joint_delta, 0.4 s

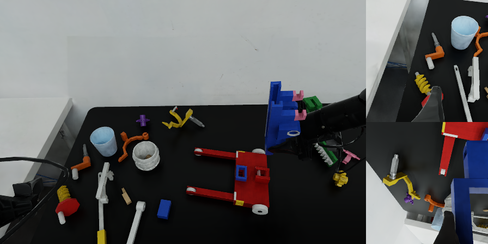R joints -3 98 -61 52 51 59, 368 -182 192, 29 61 -74, -96 16 -24, 56. L joints 10 32 -32 -1 42 -1, 200 324 290, 78 11 -61, 14 -99 0, 69. Camera 20 25 635, 68 3 -73, -1 -100 -4

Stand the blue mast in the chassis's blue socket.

R530571507605531496459 L500500500500500500501
